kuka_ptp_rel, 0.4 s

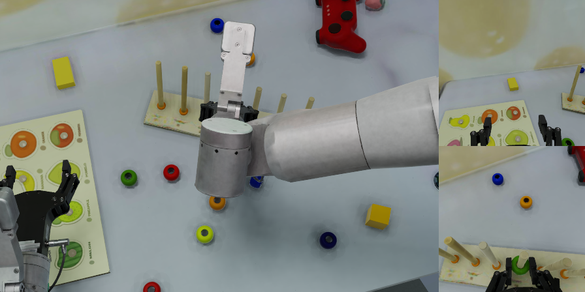R joints 81 15 -111 -88 134 -23 -74, 525 -90 64, 63 -24 -74, -40 -92 -4, 25. L joints 20 11 -2 -120 -10 25 -6, 469 210 124, 95 -18 -25, -18 -98 0, 70. Camera 131 44 842, 39 -12 -91, -28 -96 0

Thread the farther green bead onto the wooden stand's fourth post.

R: PTP_REL {A1 -1.13, A2 -0.63, A3 -0.49, A4 1.12, A5 -0.47, A6 -0.51, A7 0.76}
R: GRIP(18.0)
